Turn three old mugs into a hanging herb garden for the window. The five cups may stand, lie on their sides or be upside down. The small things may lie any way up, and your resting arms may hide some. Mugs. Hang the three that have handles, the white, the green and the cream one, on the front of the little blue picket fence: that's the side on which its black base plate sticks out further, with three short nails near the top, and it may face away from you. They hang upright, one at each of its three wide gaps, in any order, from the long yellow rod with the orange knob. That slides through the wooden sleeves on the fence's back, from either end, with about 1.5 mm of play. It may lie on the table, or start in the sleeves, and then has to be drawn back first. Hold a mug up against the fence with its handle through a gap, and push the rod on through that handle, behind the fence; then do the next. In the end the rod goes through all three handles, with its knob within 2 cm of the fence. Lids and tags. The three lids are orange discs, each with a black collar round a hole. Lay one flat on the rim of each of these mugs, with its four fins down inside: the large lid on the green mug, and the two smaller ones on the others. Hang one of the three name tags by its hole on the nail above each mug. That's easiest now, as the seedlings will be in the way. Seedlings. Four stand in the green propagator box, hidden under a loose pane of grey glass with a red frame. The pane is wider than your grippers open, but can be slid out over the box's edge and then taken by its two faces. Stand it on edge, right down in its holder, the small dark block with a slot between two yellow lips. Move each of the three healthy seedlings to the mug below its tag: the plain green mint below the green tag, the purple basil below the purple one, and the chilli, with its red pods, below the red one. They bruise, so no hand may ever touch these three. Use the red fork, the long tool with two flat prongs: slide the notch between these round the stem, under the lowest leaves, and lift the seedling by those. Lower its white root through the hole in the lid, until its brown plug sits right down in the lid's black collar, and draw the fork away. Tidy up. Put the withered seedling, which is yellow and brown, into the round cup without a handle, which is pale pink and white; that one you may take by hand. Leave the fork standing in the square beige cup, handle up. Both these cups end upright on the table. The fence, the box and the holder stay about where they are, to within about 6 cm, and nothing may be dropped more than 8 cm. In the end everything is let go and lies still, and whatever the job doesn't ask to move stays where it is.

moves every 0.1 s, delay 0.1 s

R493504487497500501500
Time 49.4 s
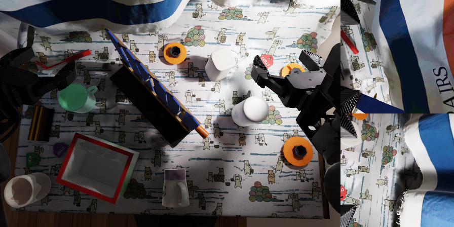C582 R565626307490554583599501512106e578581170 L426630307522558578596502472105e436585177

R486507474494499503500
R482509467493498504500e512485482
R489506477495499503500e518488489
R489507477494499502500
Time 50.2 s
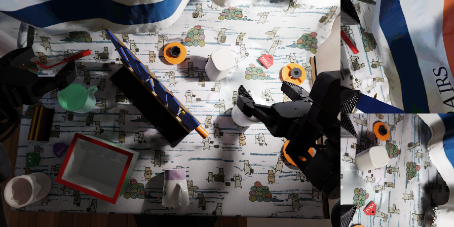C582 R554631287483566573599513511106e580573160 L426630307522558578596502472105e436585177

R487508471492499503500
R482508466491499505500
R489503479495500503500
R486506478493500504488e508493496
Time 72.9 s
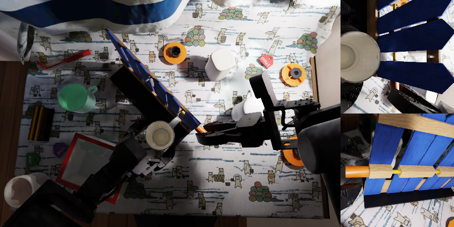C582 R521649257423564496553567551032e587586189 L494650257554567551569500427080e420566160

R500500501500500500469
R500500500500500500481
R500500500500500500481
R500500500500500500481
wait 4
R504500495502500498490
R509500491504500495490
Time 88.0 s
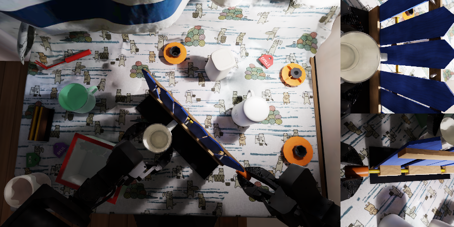C582 R549649230457586527572515568020e598545148 L492650255554567551569500427081e419565159

R493500508497499504490
R493500508497500503490
R493500508498500503490
R493500507498500503490
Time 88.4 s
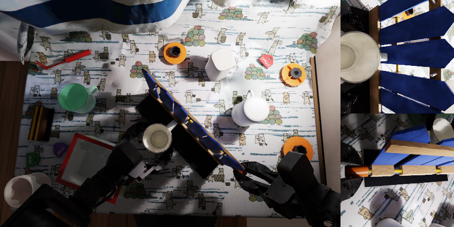C582 R546649232453585524571520567020e598550150 L492650255554567551569500427081e419565159

R494500506497500503490
R495500504498500502490
R495500505498499502490
R494500504498499503490
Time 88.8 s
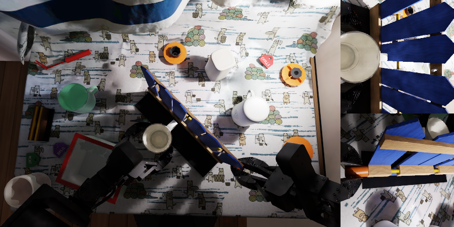C582 R544649235450584521570525566020e598554153 L492650255554567551569500427081e419565159

R494500504498500502490
R496500501
R497500500
R498500499
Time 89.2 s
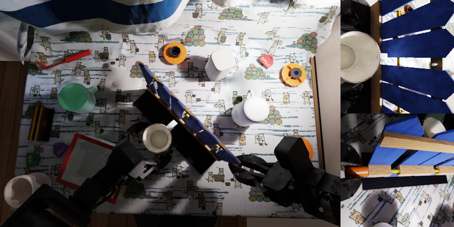C582 R543649236449584520570527566020e598557155 L492650255554567551569500427081e419565159

R498500498
R498500498
R498500498
R498500498
R498500498
R498500498
R499500498
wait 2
R497500502499499502490
R494500505498499503490
R494500508498500503490
R494500509498500503490
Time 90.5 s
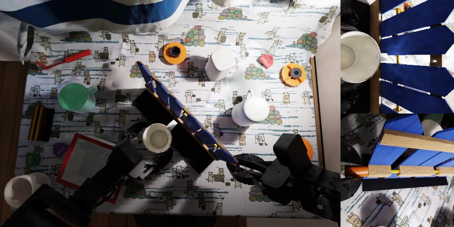C582 R541649237446582517569531565020e598560157 L492650255554567551569500427081e419565159

R493500509497500503490
R493500509498500503490
R493500509498500503490
R494501509498500503490
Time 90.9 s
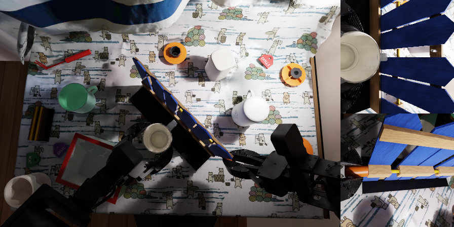C582 R538649240443581514567537564020e598564161 L492650255554567551569500427081e419565159

R494501510498500503490
R494500509497500503490
R494500509497500503490
R494501509498500503490
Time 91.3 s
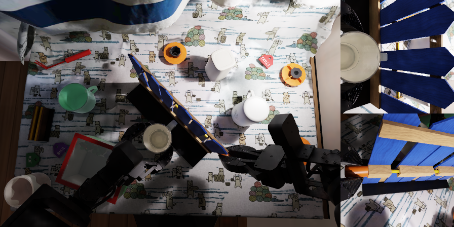C582 R536649243439578510565543563020e597569165 L492650255554567551569500427081e419565159

R494501509497500503490
R494500509497500503490
R494500510498501503490
R494501509497501503490
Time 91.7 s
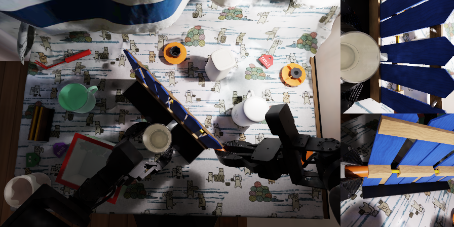C582 R533649245435576507563548561020e597573170 L492650255554567551569500427081e419565159

R494501509497500503490
R494500509498500503490
R494500509497500503490
R494501509497500503490
